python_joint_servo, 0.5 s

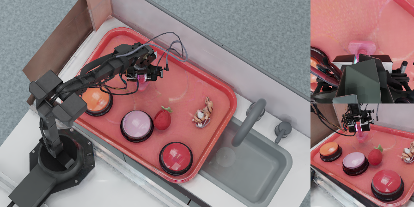R joints -4 8 29 0 53 -43, 283 -18 80, 0 0 -100, 63 -78 -1, 16. Camera -36 -329 1341, 22 18 -96, 64 -77 0
arm.servo_j([-0.065, 0.141, 0.504, 0.005, 0.922, -0.752])
arm.gripper.move(0.016)

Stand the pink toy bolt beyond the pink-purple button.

arm.servo_j([-0.244, 0.178, 0.482, 0.002, 0.917, -0.650])
arm.gripper.move(0.000)
